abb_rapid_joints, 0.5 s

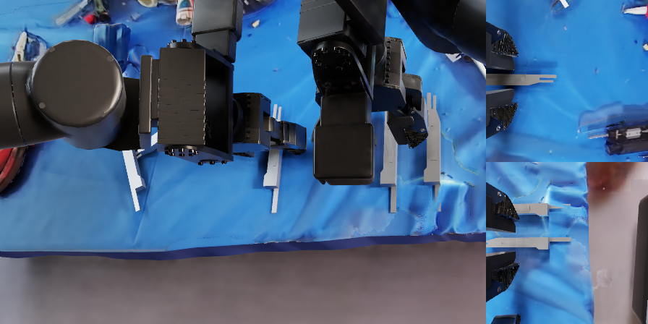R joints -82 -23 90 -71 18 -42 77, 473 -52 45, 0 1 -100, -5 100 1, 24. L joints 84 147 64 -99 153 10 59, 477 94 15, 26 2 -97, 5 -100 0, 25. Camera 157 -195 708, 36 40 -84, 16 -92 -36
T_ROB_R: MoveAbsJ [-82.4,-23.1,90.4,-71.3,18.3,-42.5,76.5], vmax, fine, tool0;
T_ROB_R: g_MoveTo 24.2;
T_ROB_L: MoveAbsJ [84.1,147.1,63.7,-99.4,153.1,9.7,59.4], vmax, fine, tool0;
T_ROB_L: g_MoveTo 24.6;

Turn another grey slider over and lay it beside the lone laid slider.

T_ROB_R: g_MoveTo 24.8;
T_ROB_L: MoveAbsJ [81.5,145.8,65.1,-101.4,155.3,10.9,61.4], vmax, fine, tool0;
T_ROB_L: g_MoveTo 25.0;
